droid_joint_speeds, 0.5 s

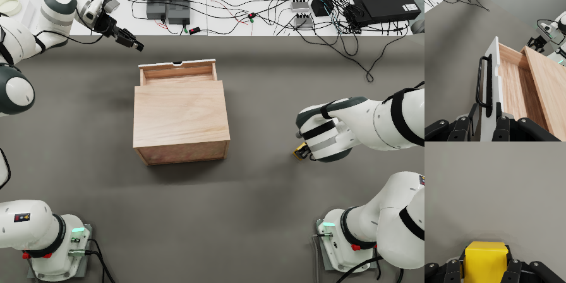R joints 63 3 -31 -163 98 177 -106, 319 -411 35, 19 17 -97, 66 -75 0, 48. L joints 8 53 -20 -62 -42 96 75, 694 258 239, -26 -81 -52, -85 -6 52, 27. Camera -67 -1 1031, 39 -3 -92, -2 -100 2

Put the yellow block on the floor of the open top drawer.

[-1.45, -0.84, 1.32, -0.26, -1.93, -0.55, 1.80, 0.90, 0.00, 0.00, 0.00, 0.00, 0.00, 0.00, 0.00, 0.71]
